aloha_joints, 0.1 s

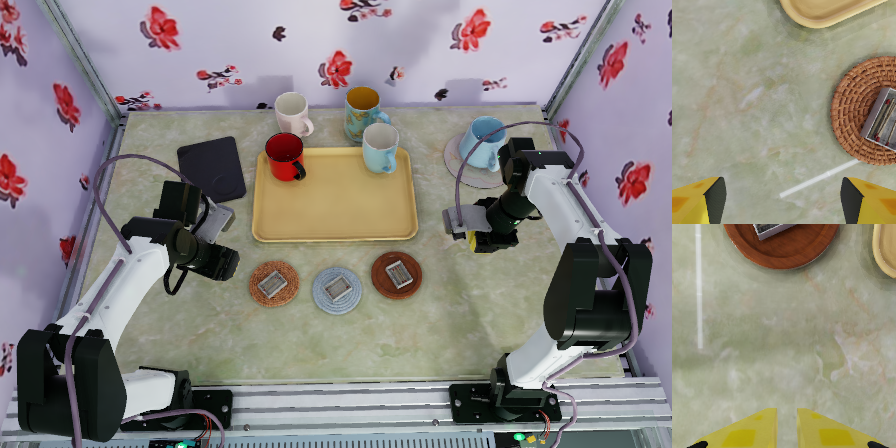R joints -2 94 73 -71 -15 -97, 282 -271 120, -2 26 -96, 100 9 0, 9. L joints -8 73 50 -47 7 14, 265 244 104, 31 -17 -94, -41 -91 3, 59. Camera -158 16 955, 51 -1 -86, -2 -100 0
[-0.145, 1.273, 0.865, -0.818, 0.120, 0.249, 0.64, -0.033, 1.634, 1.267, -1.231, -0.268, -1.700, 0.10]

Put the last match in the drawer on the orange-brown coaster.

[-0.119, 1.278, 0.922, -0.889, 0.087, 0.225, 0.64, -0.033, 1.634, 1.267, -1.231, -0.268, -1.700, 0.10]
